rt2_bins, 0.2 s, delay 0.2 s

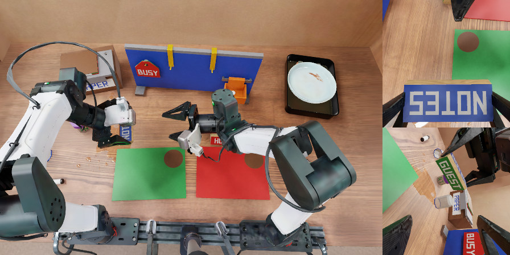R 287 61 144, 7 97 -23, 41 18 89, 79. L 272 194 149, 12 -55 -82, -99 -12 -6, 84. Camera -47 1 799, 45 0 -89, 1 -100 1

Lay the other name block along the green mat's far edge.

0 128 143 132 136 104 137 45 126 126 125 128 131 127 138
